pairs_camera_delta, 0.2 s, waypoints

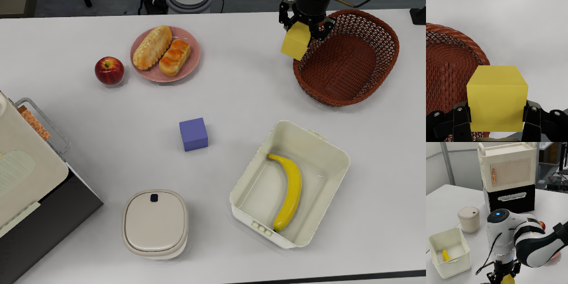R 226 -272 933, -3 42 91, -87 -46 19, 58. Camera 858, 2 -42 -91

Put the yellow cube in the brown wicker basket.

position x=+50 y=+22 z=-3 rotation rx=+0.6 ry=+0.0 rz=-1.1 grip=-41
